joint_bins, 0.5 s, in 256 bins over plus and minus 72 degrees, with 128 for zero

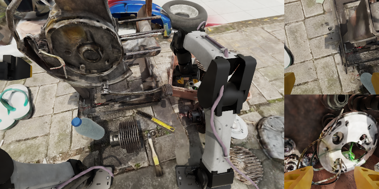R joints 8 135 123 -91 22 29, 415 -235 93, -15 -40 -91, -28 -86 42, 49. L joints 40 92 113 -90 19 37, 282 393 313, 48 -2 -88, -2 -100 2, 94. Camera 53 3 565, 51 1 -86, 0 -100 -1

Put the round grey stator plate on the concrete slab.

128 128 127 128 128 128 134 128 128 128 128 128 128 255
